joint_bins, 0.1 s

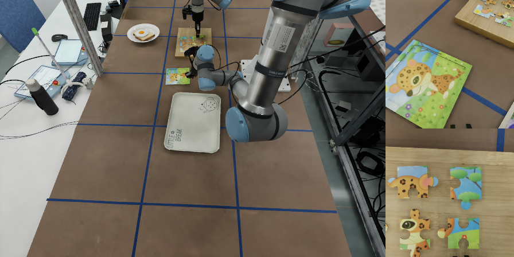R joints 36 -82 106 -74 114 60, 393 -351 45, 0 0 -100, 6 -100 0, 11. L joints -25 -117 -89 -138 -102 -22, 409 69 57, 20 -48 -85, -86 -50 8, 16. Camera 375 1115 984, 3 -59 -81, -100 -3 -1

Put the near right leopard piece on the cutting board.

128 128 128 128 128 128 1 131 122 124 151 129 114 121
